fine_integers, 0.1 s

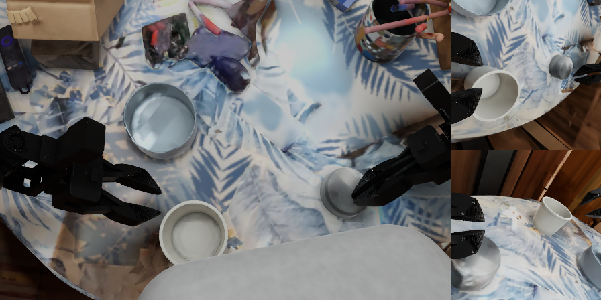R 270 -184 95, -49 71 -51, 73 0 -69, 11. L 231 160 131, -10 -72 -69, -95 -13 27, 32. Camera 156 38 894, 22 2 -98, 8 -100 0
27040,-18440,9477,-17155,-12310,-212,1082,23132,16018,13111,18859,-14662,5120,3191

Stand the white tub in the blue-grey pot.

27455,-19848,9286,-17113,-12137,4,980,23100,15527,13206,18946,-14760,5415,3958
